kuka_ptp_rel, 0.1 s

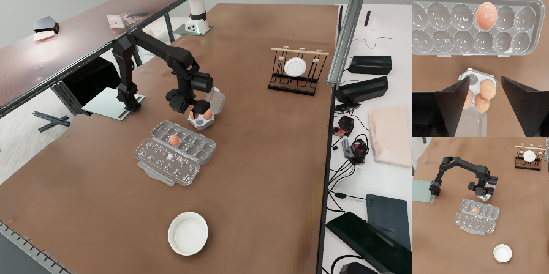R joints -2 115 94 -72 3 96, 367 -21 87, -7 -6 -100, -99 14 6, 56. Camera 752 -531 651, -35 56 -75, 90 42 -11

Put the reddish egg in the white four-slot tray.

PTP_REL {A1 -5.54, A2 -0.06, A3 -0.45, A4 0.63, A5 -0.90, A6 -5.44}
GRIP(57.0)
